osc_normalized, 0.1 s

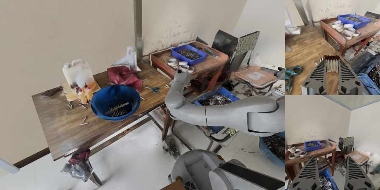R 355 -548 253, 88 -41 -25, -42 -91 1, 119. L 701 42 40, 66 -30 -69, -40 -91 0, 52. Camera -70 685 792, 68 -29 -68, -40 -92 0

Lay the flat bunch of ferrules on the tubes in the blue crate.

[0.000, 0.000, 0.000, 0.000, 0.000, 0.000, -0.98, -0.054, -0.041, 0.078, -0.007, -0.019, 0.015, 0.80]
